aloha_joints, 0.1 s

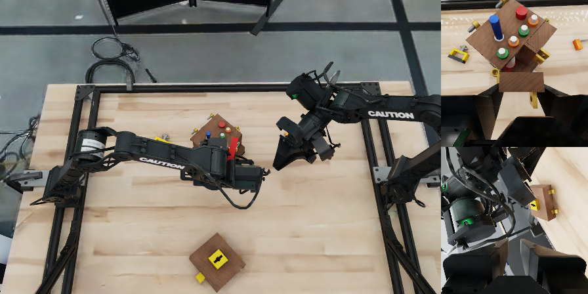R joints -33 86 49 -19 -69 -127, 23 -115 196, -69 66 -29, 0 -41 -91, 14. L joints -2 124 99 -63 -31 -89, 61 33 90, 50 -4 -87, -6 -100 1, 52. Camera -309 19 1022, 42 1 -91, -1 -100 -1
[-0.042, 2.169, 1.730, -1.102, -0.536, -1.550, 0.66, -0.569, 1.502, 0.850, -0.334, -1.211, -2.218, 0.18]

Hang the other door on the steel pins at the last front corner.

[-0.041, 2.169, 1.725, -1.093, -0.536, -1.549, 0.15, -0.569, 1.502, 0.850, -0.334, -1.211, -2.218, 0.18]
